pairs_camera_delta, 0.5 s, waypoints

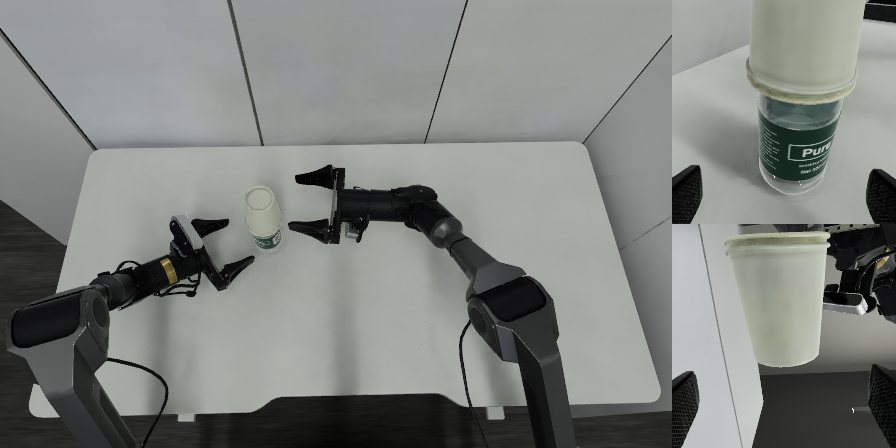R -68 -39 832, -100 -5 8, -8 87 -49, 94. L -204 36 920, 77 -35 53, 58 74 -35, 95. Camera 918, 1 -42 -91

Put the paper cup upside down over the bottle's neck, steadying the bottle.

R: position x=+2 y=+0 z=-7 rotation rx=+0.7 ry=-0.4 rz=-0.4 grip=+1 | L: position x=-5 y=+5 z=-10 rotation rx=-0.3 ry=+0.3 rz=+0.6
